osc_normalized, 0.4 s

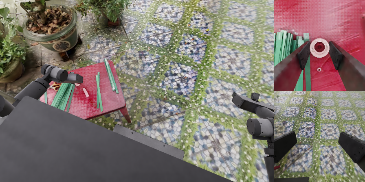R 613 -402 183, 72 -3 -69, -3 -100 0, 86. L 419 605 36, 30 10 -95, 35 -94 1, 37. Base. Head 23 63. Camera 147 30 842, 40 17 -90, 36 -93 -1

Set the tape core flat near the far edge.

[0.000, 0.000, 0.000, 0.000, 0.000, 0.000, -1.00, 0.340, 0.358, -0.040, 0.020, 0.008, 0.060, 0.27, 0.000, 0.000, 0.000, 0.000, 0.000]
